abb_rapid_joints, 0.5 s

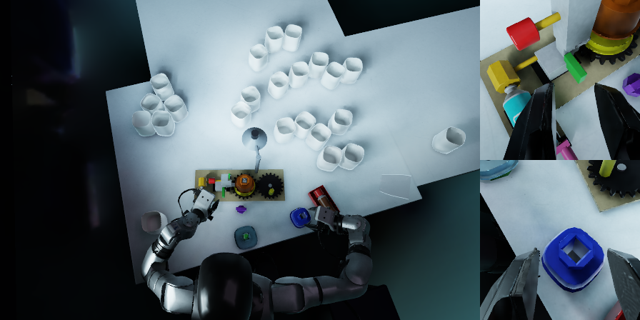R joints -19 -77 39 32 51 -28 70, 230 -263 85, 25 71 -66, 95 -32 1, 51. L joints -27 41 -11 -34 -64 72 22, 299 76 95, 65 -42 -64, -54 -84 0, 30. Camera 77 -22 1150, 33 0 -94, -1 -100 0
T_ROB_R: MoveAbsJ [-19.1,-77.1,38.6,31.8,50.8,-27.7,70.5], vmax, fine, tool0;
T_ROB_R: g_MoveTo 51.4;
T_ROB_L: MoveAbsJ [-26.7,41.4,-11.0,-33.7,-63.9,72.0,22.2], vmax, fine, tool0;
T_ROB_L: g_MoveTo 30.3;

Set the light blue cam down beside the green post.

T_ROB_R: MoveAbsJ [-22.8,-74.0,43.6,4.6,41.1,-21.3,62.1], vmax, fine, tool0;
T_ROB_R: g_MoveTo 51.8;
T_ROB_L: g_MoveTo 30.0;
